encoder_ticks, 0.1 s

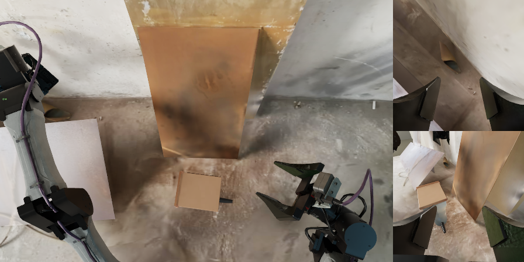R joints -17 68 19 70 -73 25, 277 -138 227, 53 84 11, 85 -52 -6, 86. L joints 24 136 145 -50 -18 -18, 531 513 216, 53 57 -63, 76 -65 4, 74. Camera 152 4 921, 34 5 -94, 2 -100 -5
1859,2816,2267,2850,1215,2330,86,2322,3600,3699,1477,1843,1843,74

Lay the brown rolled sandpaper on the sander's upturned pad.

1869,2799,2295,2846,1251,2336,87,2327,3608,3702,1496,1830,1832,74
